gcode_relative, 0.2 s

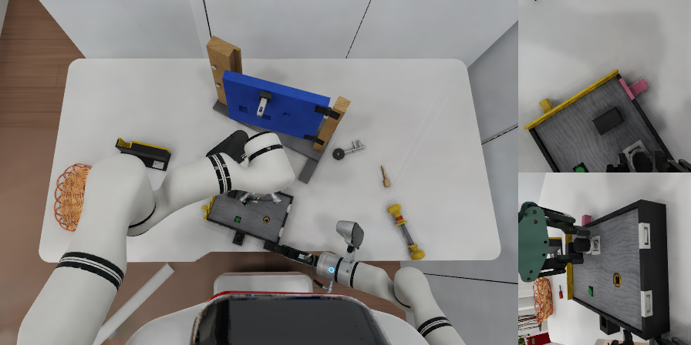R 172 -22 27, 29 81 -50, -17 -47 -87, 22. L 301 21 65, 1 6 -100, 65 -76 -4, 34. Camera 147 19 872, 25 -1 -97, -2 -100 1

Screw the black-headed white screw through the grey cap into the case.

T1 G91 G1 X0.0 Y0.0 Z0.0 A0.0 B0.0 C0.0 S21.8
T2 G91 G1 X0.1 Y-0.2 Z-0.3 A-0.1 B0.2 C0.1 S0.0
